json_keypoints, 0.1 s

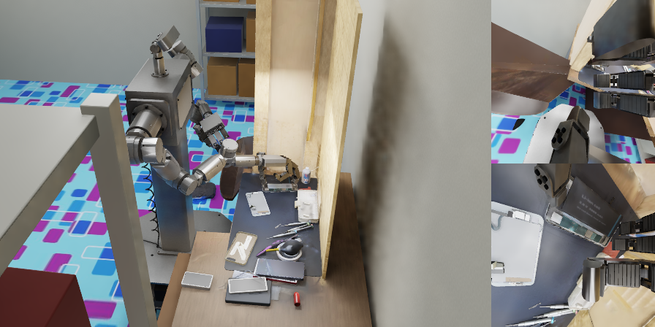R 464 67 47, 6 -10 -99, -100 7 -6, 104, tips -59 -37 150, -98 -163 147, -64 -168 144, -6 -90 64. L 181 204 111, 22 -2 -98, 71 -68 17, 21, tips -57 92 118, -57 116 114, -34 141 123, -11 105 31. Camera 494 -1623 1291, -8 82 -56, 99 10 0
{"right": {"points": [457.6, 78.5, 166.0, 525.8, 62.3, 50.6, 402.7, 71.2, 42.9], "thumb": [-58.9, -37.2, 150.1], "index": [-97.9, -162.6, 147.0], "middle": [-64.4, -168.3, 144.1], "ring": [-5.7, -90.1, 64.0]}, "left": {"points": [154.4, 206.0, 227.9, 195.6, 189.7, 114.5, 166.3, 217.8, 107.3], "thumb": [-57.1, 92.2, 118.4], "index": [-57.2, 116.2, 114.3], "middle": [-34.1, 141.4, 123.1], "ring": [-11.3, 104.8, 31.4]}}

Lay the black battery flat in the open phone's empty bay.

{"right": {"points": [457.4, 80.7, 166.0, 524.6, 64.4, 50.6, 403.4, 73.3, 43.0], "thumb": [-58.7, -36.4, 150.2], "index": [-97.7, -162.4, 147.0], "middle": [-64.3, -168.2, 144.2], "ring": [-5.7, -90.1, 63.9]}, "left": {"points": [154.5, 206.1, 227.8, 196.1, 189.3, 114.5, 165.9, 218.2, 107.1], "thumb": [-57.1, 92.7, 117.8], "index": [-56.9, 115.4, 113.8], "middle": [-33.9, 140.9, 122.9], "ring": [-11.3, 104.8, 31.3]}}
